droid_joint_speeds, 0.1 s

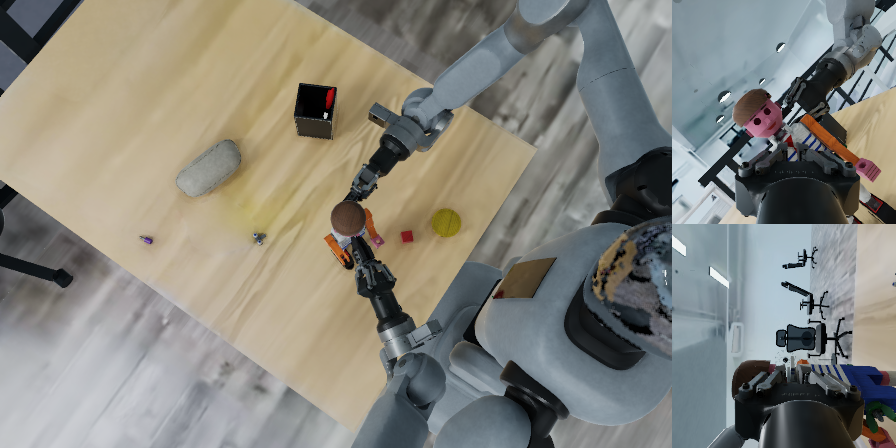R joints -155 -53 66 93 151 -18 -58, 416 28 227, 7 100 2, 0 2 -100, 18. L joints 37 -25 71 -130 0 13 -56, 361 45 208, 84 -54 -1, -39 -59 -71, 13. Camera 251 250 1356, 14 -18 -97, -82 -57 -1

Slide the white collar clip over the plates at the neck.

[0.06, 0.19, -0.10, -0.01, -0.18, -0.08, -0.14, 0.81, 0.11, 0.23, 0.13, -0.12, 0.17, -0.10, -0.10, 0.88]
